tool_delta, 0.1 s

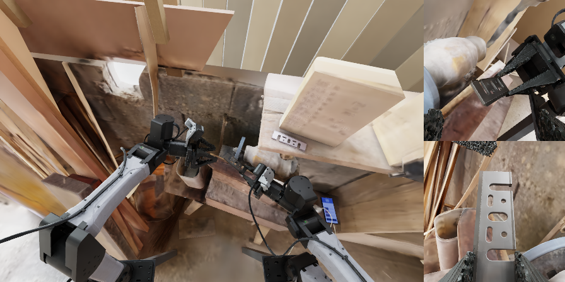R 123 568 204, -72 24 65, 62 -19 76, 29. L 9 517 248, 97 22 -5, 6 -49 -87, 67. Camera 785, 1 87 50, 100 -1 0

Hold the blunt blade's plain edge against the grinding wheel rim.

R499500500500500500471 L502501501499500501501
